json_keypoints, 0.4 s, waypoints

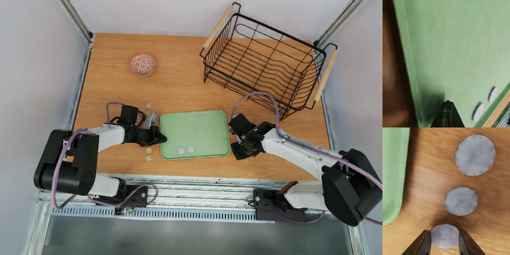R 177 -163 19, -2 -1 -100, 36 -93 0, 24. L 224 156 14, 8 -73 -68, 6 -67 74, 0. Camera 16 48 823, 31 0 -95, 3 -100 1
{"right": {"points": [179.8, -161.9, 138.9, 169.3, -142.2, 19.0, 185.2, -183.2, 18.9]}, "left": {"points": [214.7, 244.2, 94.6, 224.5, 149.4, 20.9, 223.3, 162.9, 6.1]}}

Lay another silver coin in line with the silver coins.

{"right": {"points": [177.8, -163.2, 135.9, 169.2, -149.0, 15.9, 181.4, -180.2, 16.0]}, "left": {"points": [212.3, 246.0, 89.9, 220.8, 154.6, 12.0, 219.2, 168.6, -2.2]}}
